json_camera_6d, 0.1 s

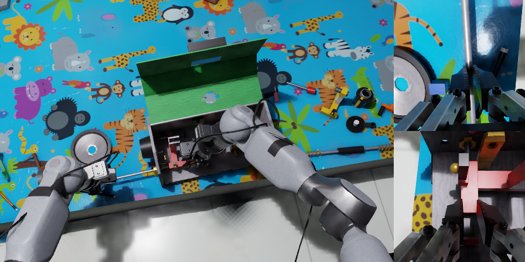R -42 105 1383, -49 40 78, -18 -92 36, 18. L -292 158 1363, 10 16 98, 22 96 -18, 8. Camera 1605, 0 -36 -93
{"right": {"position": [-0.042, 0.105, 1.383], "rotation": [-0.853, -0.036, -0.521, -0.180, -0.917, 0.357], "gripper": 0.018}, "left": {"position": [-0.292, 0.158, 1.363], "rotation": [0.970, -0.233, -0.063, 0.219, 0.959, -0.178], "gripper": 0.008}}

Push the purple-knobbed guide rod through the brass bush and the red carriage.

{"right": {"position": [-0.042, 0.105, 1.383], "rotation": [-0.853, -0.036, -0.521, -0.179, -0.917, 0.357], "gripper": 0.000}, "left": {"position": [-0.286, 0.153, 1.366], "rotation": [0.969, -0.235, -0.080, 0.218, 0.959, -0.181], "gripper": 0.000}}
